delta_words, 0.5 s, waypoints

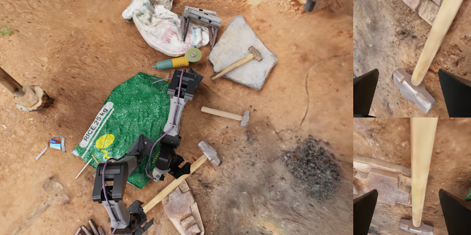R -156 1023 -318, 13 97 -19, -62 23 75, 87. L 27 973 -98, 26 65 -72, -69 64 33, 86. Camera 1160, 0 98 17, 100 0 0

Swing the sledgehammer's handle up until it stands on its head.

R left 2 down 11 away 3 tipaway 2 tipleft 1 open 1 L left 1 up 17 near 5 tipnear 2 ccw 3 open 1
